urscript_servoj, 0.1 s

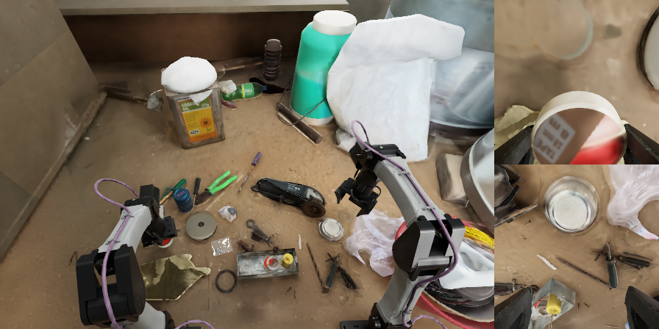R joints 2 110 107 -91 -5 48, 340 -282 201, -8 8 -99, -71 -70 0, 65. L joints 9 95 64 -55 -1 -10, 295 362 98, 7 3 -100, 33 -94 0, 58. Camera -61 72 916, 64 -2 -77, -3 -100 -1
servoj([0.0429, 1.9253, 1.8622, -1.5876, -0.0844, 0.8311]) # right
rq_move(69) # right
servoj([0.1585, 1.6512, 1.1152, -0.9625, -0.0193, -0.1742]) # left
rq_move(90) # left

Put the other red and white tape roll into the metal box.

rq_move(71) # right
servoj([0.0355, 1.5725, 1.0583, -0.9538, -0.0317, -0.2895]) # left
rq_move(107) # left
